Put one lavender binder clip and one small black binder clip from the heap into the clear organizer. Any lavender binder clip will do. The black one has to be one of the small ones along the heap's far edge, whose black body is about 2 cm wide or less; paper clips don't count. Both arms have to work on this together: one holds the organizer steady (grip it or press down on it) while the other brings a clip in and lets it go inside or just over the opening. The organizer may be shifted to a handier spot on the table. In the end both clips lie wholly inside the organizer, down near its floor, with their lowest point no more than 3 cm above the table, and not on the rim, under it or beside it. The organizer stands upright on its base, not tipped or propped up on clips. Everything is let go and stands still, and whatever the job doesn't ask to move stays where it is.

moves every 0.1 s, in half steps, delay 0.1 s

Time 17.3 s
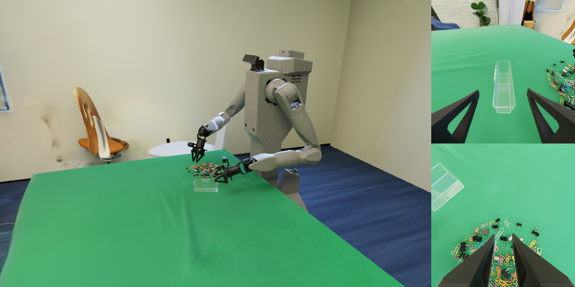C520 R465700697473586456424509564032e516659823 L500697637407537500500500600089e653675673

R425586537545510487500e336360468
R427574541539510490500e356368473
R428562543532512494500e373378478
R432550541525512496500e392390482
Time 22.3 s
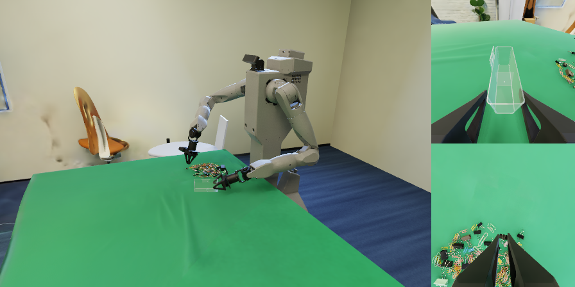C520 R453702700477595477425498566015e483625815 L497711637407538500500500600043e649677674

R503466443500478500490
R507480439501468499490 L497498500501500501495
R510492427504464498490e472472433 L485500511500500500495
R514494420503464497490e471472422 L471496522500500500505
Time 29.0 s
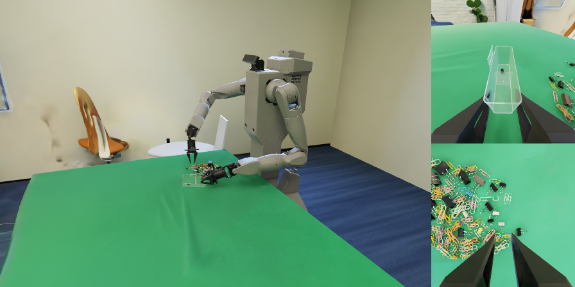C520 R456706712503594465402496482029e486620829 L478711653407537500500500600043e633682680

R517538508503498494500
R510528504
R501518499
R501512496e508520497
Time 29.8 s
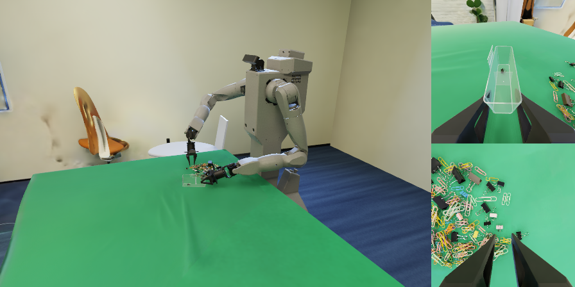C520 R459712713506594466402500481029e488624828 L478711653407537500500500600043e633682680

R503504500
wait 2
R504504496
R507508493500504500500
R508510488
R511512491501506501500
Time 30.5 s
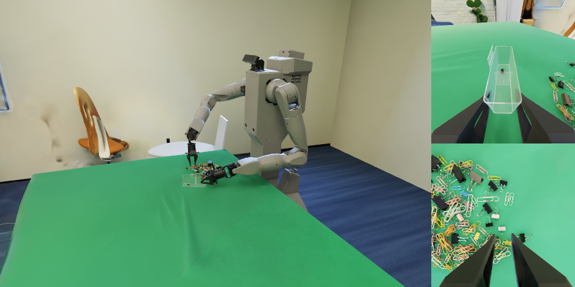C520 R460714712506594466402500482029e488625828 L478711653407537500500500600043e633682680

R507510493
R503512494
R501512496
R500512497
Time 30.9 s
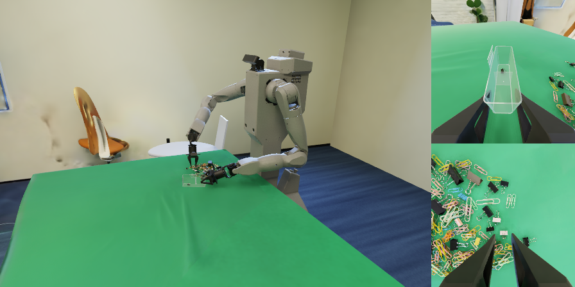C520 R461716711505594467401500484029e489627826 L478711653407537500500500600043e633682680

R500514497
R500510497
R500508497
R500508497
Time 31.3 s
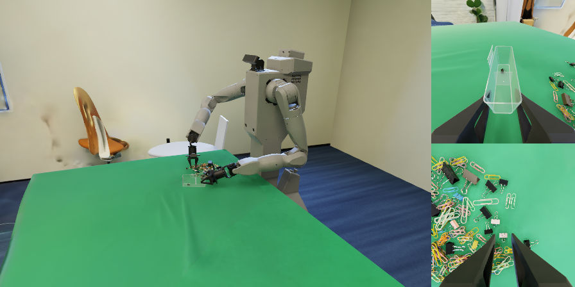C520 R461718711505594467401500484029e489628825 L478711653407537500500500600043e633682680

R499510499
R500510500
R500510500
R500510500
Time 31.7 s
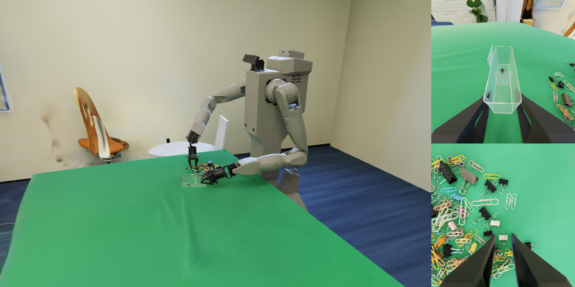C520 R461719711505594467401500484030e489629825 L478711653407537500500500600043e633682680

R500512500
R500500500
R500500500
hold
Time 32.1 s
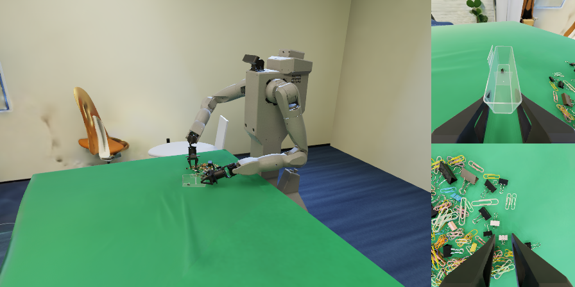C520 R461719711506594467401501485030e489629825 L478711653407537500500500600043e633682680

hold
R500500500500500500479
R500500500500500500479
R497500500499500501489
R494500500
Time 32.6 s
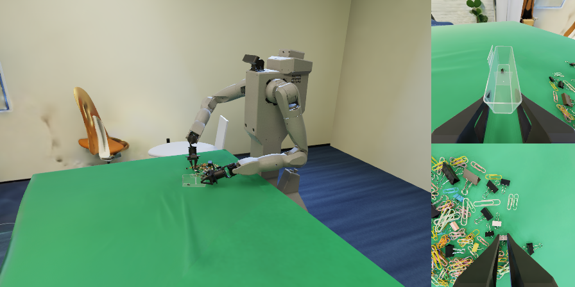C520 R461719710506594467401501484014e489629825 L478711653407537500500500600043e633682680

R496500502
hold
R500500503501500499504
R499474501
R501448501
R500416494
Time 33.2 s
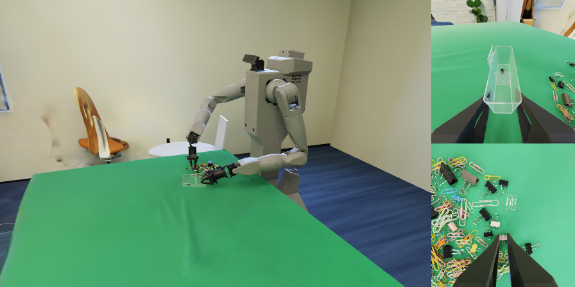C520 R462718711506594467401501484014e488627825 L478711653407537500500500600043e633682680

R495388487
R488394457500504503500
R492412430501506501500
R504452414501504499500
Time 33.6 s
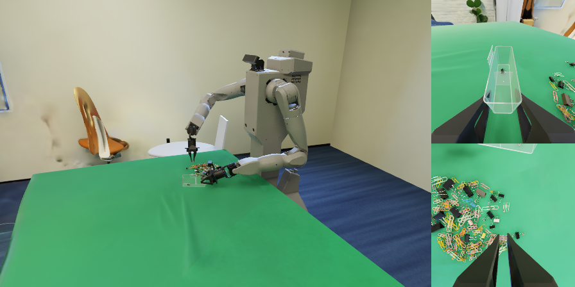C520 R458698705502595468401498488014e485623823 L478711653407537500500500600043e633682680

R512478405501504499500
R512498416504504496500
R507498422506504497500
R495488417503504500500
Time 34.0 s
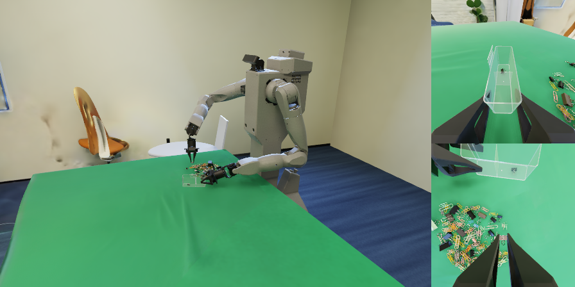C520 R463701691505596471400502490014e480621809 L478711653407537500500500600043e633682680

R485472410500504503500
R489476408500504503500
R504492416503504500500
R502492418503504500500
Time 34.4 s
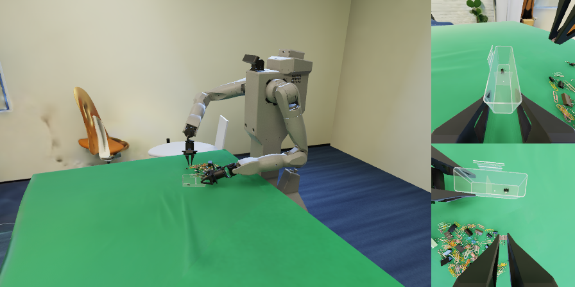C520 R458696674500596471400499495014e474615793 L478711653407537500500500600043e633682680

R507494422503504497500
R504492430503504500500
R500492441503504500500
R499490450
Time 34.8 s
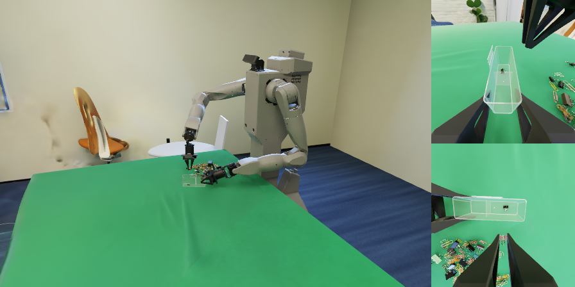C520 R459698663501597474400500498014e473612780 L478711653407537500500500600043e633682680

R498492460500504500500
R503496476
R506500481
R505504486
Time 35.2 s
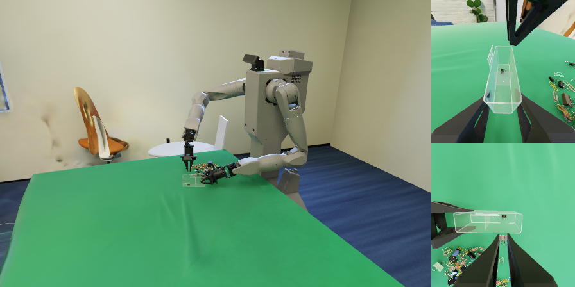C520 R458697657499597474400499500014e473611773 L478711653407537500500500600043e633682680

R505508486
R506508484
R506508484
R506506484
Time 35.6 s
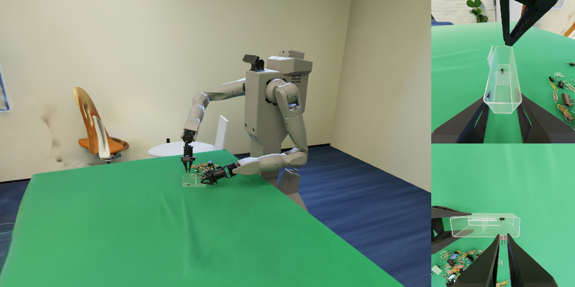C520 R457698655498597475400498501014e474611770 L478711653407537500500500600043e633682680

R507504487
R508502491
R510500495
R508500497
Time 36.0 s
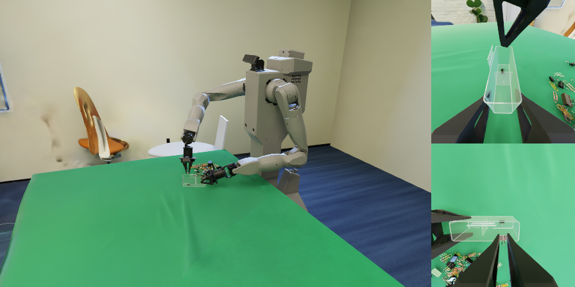C520 R457698653498597474400499501014e474611769 L478711653407537500500500600043e633682680

R507500498
R507500498
R504498498
hold
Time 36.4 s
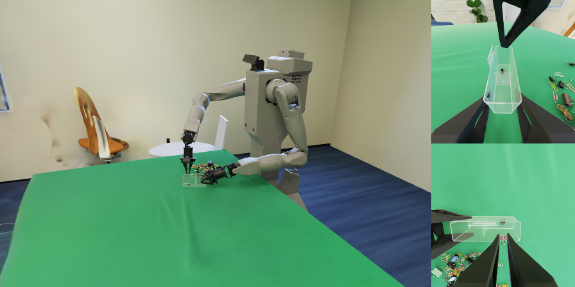C520 R457698653499597474400499501014e474612768 L478711653407537500500500600043e633682680

R501514496
R500530492
R502536491
R504536498
R503520500501500499515e511528500
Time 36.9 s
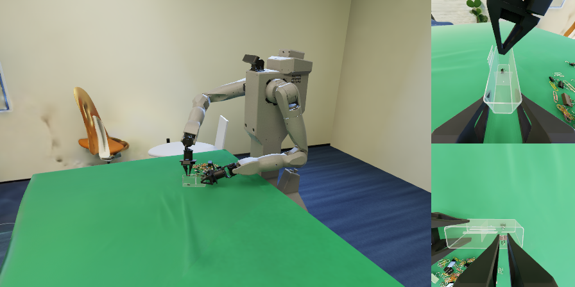C520 R458704652500597474400500500014e475614767 L478711653407537500500500600043e633682680

R497508500500500500515e509520502
R499504501500502500511
R499506507
hold
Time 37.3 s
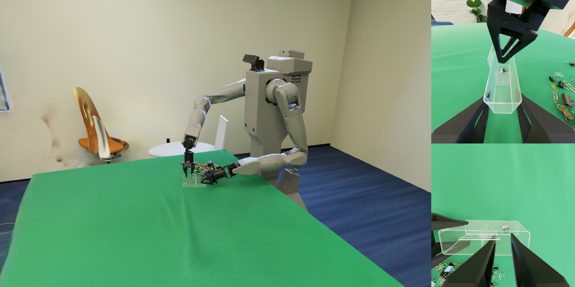C520 R459706652500597475400500500027e477617766 L478711653407537500500500600043e633682680

R496498502
hold
R499478501
R499456501
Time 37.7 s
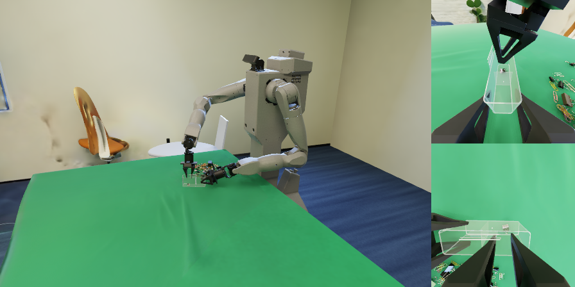C520 R459706652500597475400500500027e476615767 L478711653407537500500500600043e633682680

R499436504 L500500500500500500532
R490424507 L500500500500500500532
R484426523 L516492501501500501522
R486438536 L527484500500500503505
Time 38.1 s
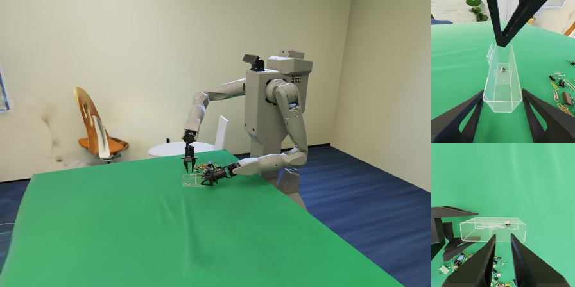C520 R460693652501597474400501500027e473608769 L478712653407538500500500600073e634682681

R490464534 L527488498
R489480536 L531490496
R499492537 L532484494
R504492537 L534484496
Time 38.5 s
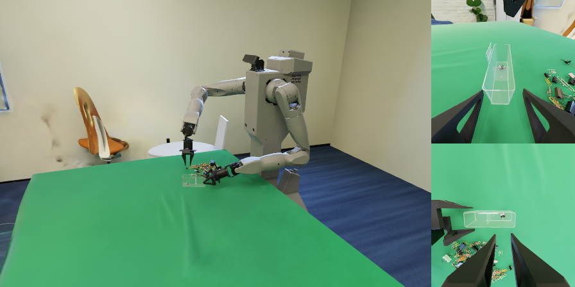C520 R459687658500596474400500500027e470600775 L483710654407537500500500600073e638681682

R496490531 L530490497
R494492524 L524492498
R494490519 L518490495
R498492517 L517490496
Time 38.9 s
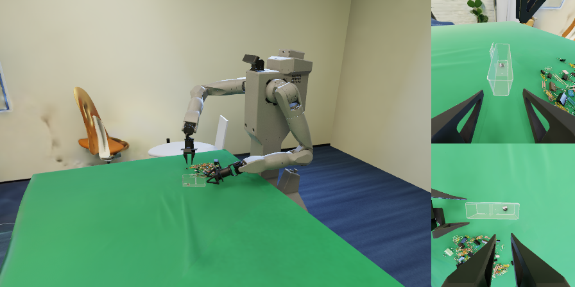C520 R459687663500597475400500500027e469599779 L488709654407537500500500600073e643679682

R498492517 L517490496
R496492516 L517492496
R496494516 L514494497
R496498510 L508496497
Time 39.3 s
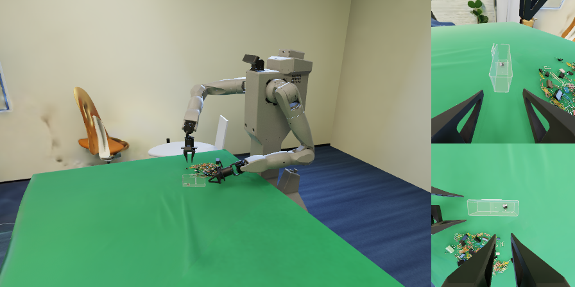C520 R459685665500597474400500500027e469598782 L490708654407537500500500600073e645679682

R498500509 L506496497
R499500504 L503496497
L503494497
L501494496
L501496496
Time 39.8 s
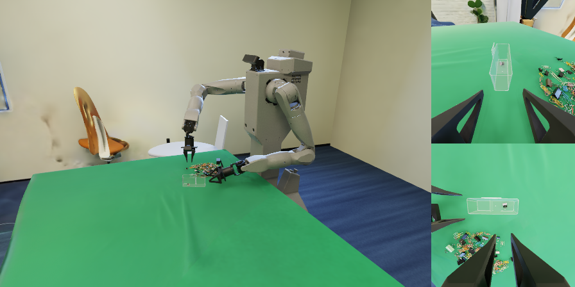C520 R459685666500597474400500500027e469598782 L491707654407537500500500600073e646678682

L501498496
hold
hold
hold
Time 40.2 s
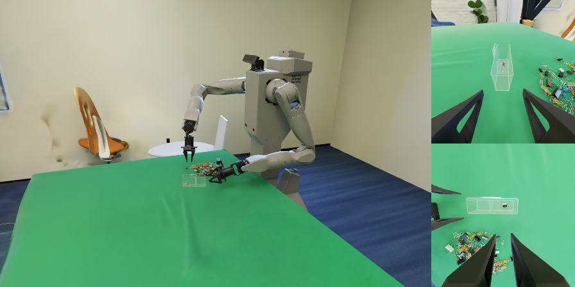C520 R459685666500597474400500500027e469598783 L491707654407537500500500600073e646678682

hold
hold
hold
hold
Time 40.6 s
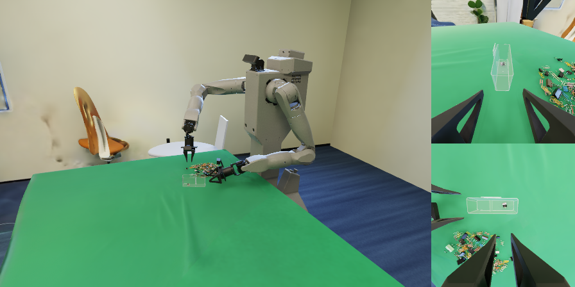C520 R459685666500597474400500500027e469598783 L491707654407537500500500600073e646678682

hold
hold
hold
hold
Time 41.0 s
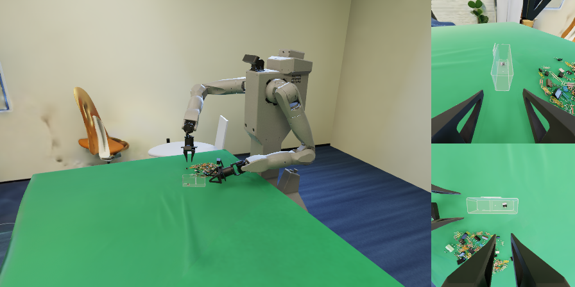C520 R459685666500597474400500500027e469598783 L491707654407537500500500600073e646678682

hold
hold
hold
hold
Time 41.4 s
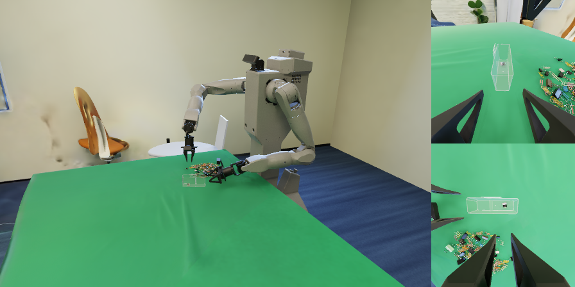C520 R459685666500597474400500500027e469598783 L491707654407537500500500600073e646678682

done
